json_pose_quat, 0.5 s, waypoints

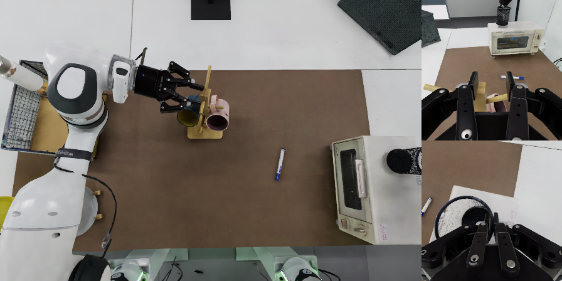R 508 -669 305, 50 15 -85, 20 -98 -5, 9. L 684 37 365, -16 -95 -28, -99 16 1, 41. Camera 479 12 882, 15 -1 -99, -2 -100 1
{"right": {"position": [0.508, -0.669, 0.305], "rotation": [0.051, -0.958, -0.090, -0.267], "gripper": 0.009}, "left": {"position": [0.684, 0.037, 0.365], "rotation": [0.459, 0.521, -0.608, 0.385], "gripper": 0.041}}

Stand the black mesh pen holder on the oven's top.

{"right": {"position": [0.512, -0.665, 0.299], "rotation": [0.056, -0.955, -0.096, -0.277], "gripper": 0.000}, "left": {"position": [0.705, 0.037, 0.371], "rotation": [0.486, 0.495, -0.602, 0.395]}}
